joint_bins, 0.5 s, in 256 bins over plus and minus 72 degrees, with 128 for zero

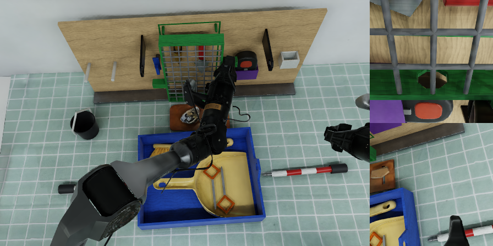R joints -18 62 -52 26 52 -16, 284 -310 243, 60 15 -79, -12 -95 -27, 43. L joints -52 130 -93 -52 -45 -50, 497 -95 213, 96 -27 -1, 2 1 100, 18. Camera 12 -9 858, 45 3 -89, 0 -100 -4

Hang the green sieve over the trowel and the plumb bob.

128 128 128 128 128 128 111 129 129 125 126 129 131 0
